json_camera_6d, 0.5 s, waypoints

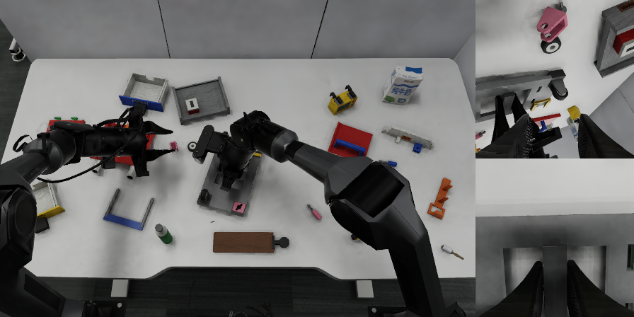R -25 29 887, -23 38 90, 28 -86 43, 16. L -157 -37 821, 67 -4 74, -11 -99 5, 34. Camera 840, 0 -43 -90
{"right": {"position": [-0.025, 0.029, 0.887], "rotation": [-0.931, -0.353, -0.093, 0.282, -0.856, 0.433], "gripper": 0.016}, "left": {"position": [-0.157, -0.037, 0.821], "rotation": [-0.732, 0.116, 0.671, -0.113, -0.992, 0.049], "gripper": 0.034}}

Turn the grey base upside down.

{"right": {"position": [-0.027, 0.027, 0.892], "rotation": [-0.927, -0.361, -0.103, 0.289, -0.862, 0.416], "gripper": 0.000}, "left": {"position": [-0.157, -0.037, 0.821], "rotation": [-0.728, 0.120, 0.675, -0.116, -0.992, 0.051], "gripper": 0.034}}
